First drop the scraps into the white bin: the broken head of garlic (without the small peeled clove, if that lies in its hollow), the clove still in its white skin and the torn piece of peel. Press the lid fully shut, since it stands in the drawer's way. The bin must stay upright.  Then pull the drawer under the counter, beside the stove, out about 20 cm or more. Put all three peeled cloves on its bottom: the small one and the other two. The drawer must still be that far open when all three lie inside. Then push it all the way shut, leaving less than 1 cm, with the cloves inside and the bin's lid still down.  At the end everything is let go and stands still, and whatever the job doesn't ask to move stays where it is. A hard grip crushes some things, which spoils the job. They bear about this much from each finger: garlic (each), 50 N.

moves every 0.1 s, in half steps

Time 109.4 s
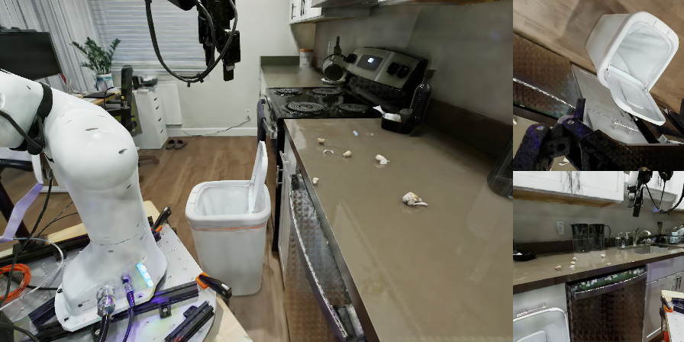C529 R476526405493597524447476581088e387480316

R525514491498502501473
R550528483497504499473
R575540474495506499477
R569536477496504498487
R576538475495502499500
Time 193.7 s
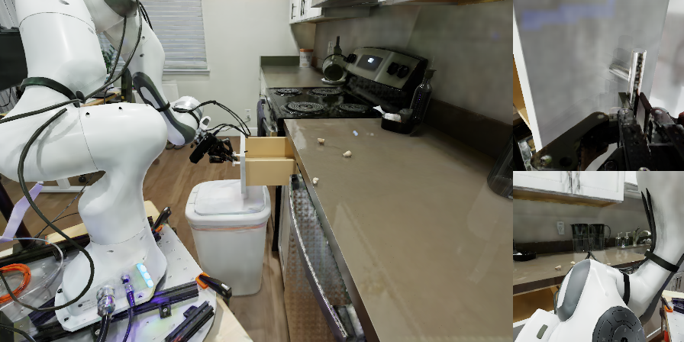C529 R475622486574565519435576496012e408489407

R435492491498506497490
R447492491498506497490
R458492492498506497490
R466492492500506496490
R477492492500506496490
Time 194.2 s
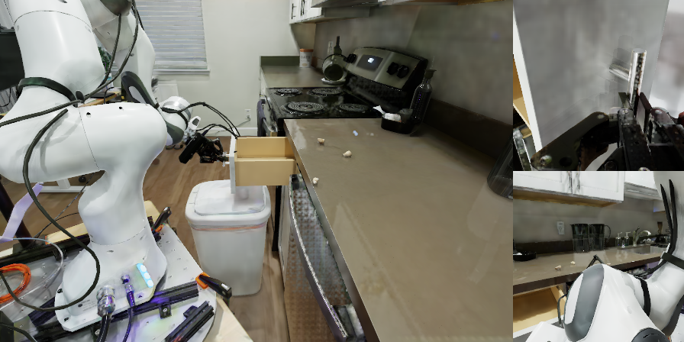C529 R466622486574565519435575496012e405487405

R484492493500506496490
R492492493498506497490
R501492493498506497490
R509492492498506497490
R518492495498506497490
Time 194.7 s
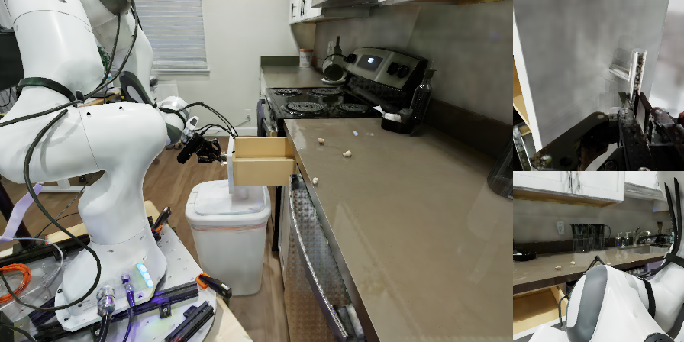C529 R465622486574565519434575496012e405487405

R524492493498506497490
R528492493498506497490
R527492494498506497490
R527492494498506497490
R527492494498506497490
R528492493498506497490
R527492494498506497490
R527492494498506497490
R527492494498506497490
R527492494498506497490
R527492494498506497490
R527492494498506497490
R527492494498506497490
R527492494498506497490
R527492494498506497490
R509494495498506497490
R488496495498506497490
R488496495498506497516
R489496497498506497516
R494496497498506497516
R490506499497502499507
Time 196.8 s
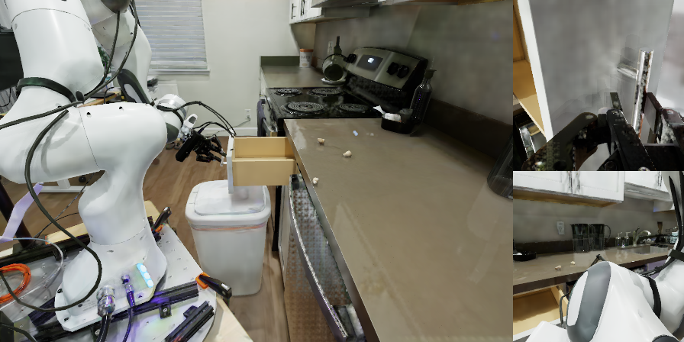C529 R465620486575563518436577498029e405486404

R490516499
R500500500500500500500
R500500500
hold
hold
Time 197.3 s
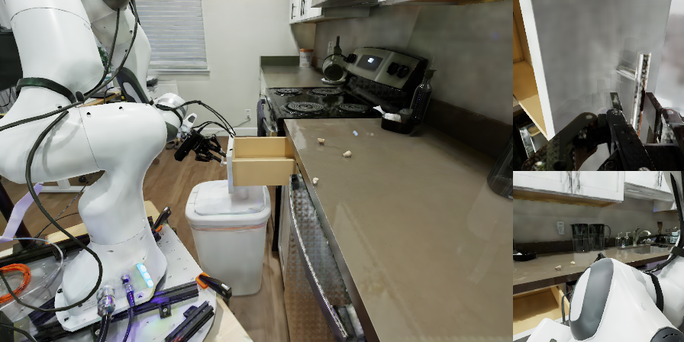C529 R464619485574564518435576499029e406485402

R502504503
R503504505
R504506507
R506506506
R486492496501496502500
R469478486500494504500
R465460483500494521500
R464444481500494537500
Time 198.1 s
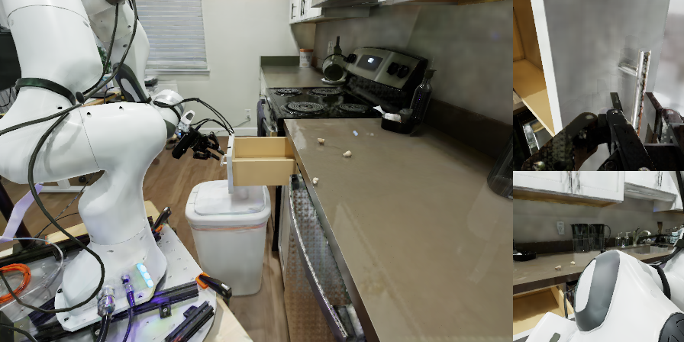C529 R462615484573566519433574499028e409481398

R473440481497494552500
R478444482497496564500
R488446484497496568500
R490446487497496568500
R515442489496496562500
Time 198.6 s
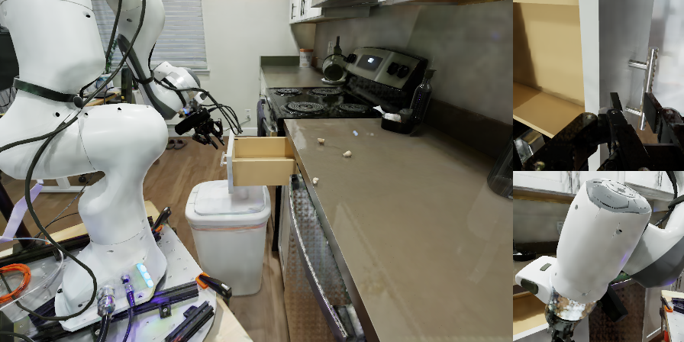C529 R463602481547587515412548498028e424469384

R539436492496496558500
R559442494496496546500
R570452497496496534500
R572460498496496525500
R549476509496496516500
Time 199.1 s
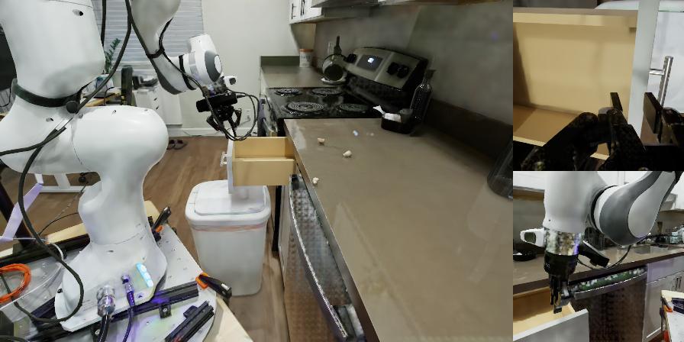C529 R475591476524596511403524497028e432465373

R553476516496498514500
R559474519495500515500
R574470517494500517500
R567476521495500512500
R575478522497500511500
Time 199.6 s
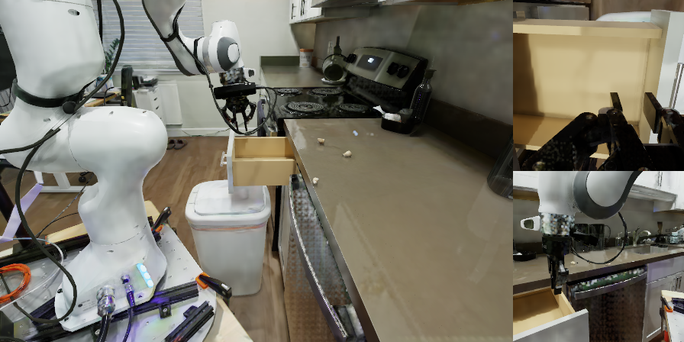C529 R486583473513599506401513496028e435465372

R578482520497500511500
R589482518495502512500
R580490523496502509500
R586496522495502507522
R591500522497502506522
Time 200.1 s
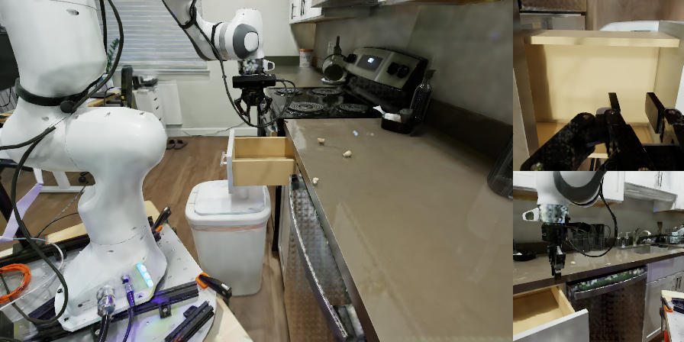C529 R498577469505600503400505496037e437466373

R601502520497504506518
R587506524498504504509
R592510521
R595514517498504501500
R605516514498504501500
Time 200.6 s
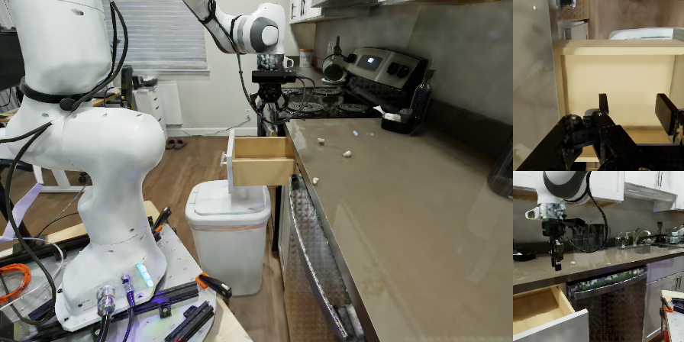C529 R512574466501600500400501498050e440468378

R591518518
R594522516500504500500
R597526514501504497500
R607528510501506497500
R593530514
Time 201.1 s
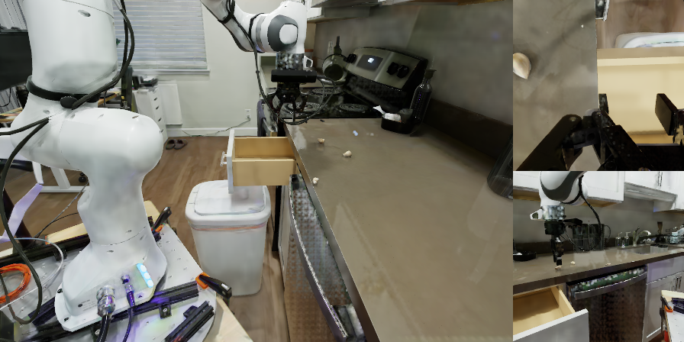C529 R527574462500600500400500501050e445471382

R595530513
R599530513501504497500
R604530510501506497500
R595530513
R589532514
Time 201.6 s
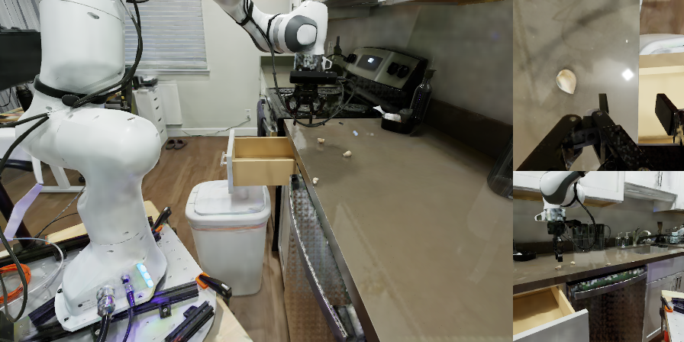C529 R540574458499600499400499504050e450474386

R579532517
R571532519501502497500
R566532520
R559532522
R552532523
